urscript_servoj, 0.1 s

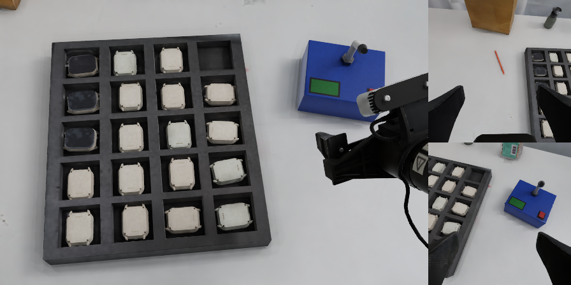R joints 4 55 -36 -1 33 1, 249 -205 199, 64 24 -73, 35 -94 0, 94. L joints 14 44 -50 0 58 0, 215 324 286, 70 8 -71, 12 -99 1, 95. Camera -10 0 724, 41 -5 -91, -1 -100 5
servoj([0.0763, 0.9572, -0.6210, -0.0261, 0.5738, 0.0183]) # right
rq_move(14) # right
servoj([0.2457, 0.7656, -0.8793, 0.0046, 1.0059, -0.0085]) # left
rq_move(13) # left

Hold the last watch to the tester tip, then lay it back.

servoj([0.0788, 0.9489, -0.6267, -0.0292, 0.5779, 0.0139]) # right
rq_move(11) # right
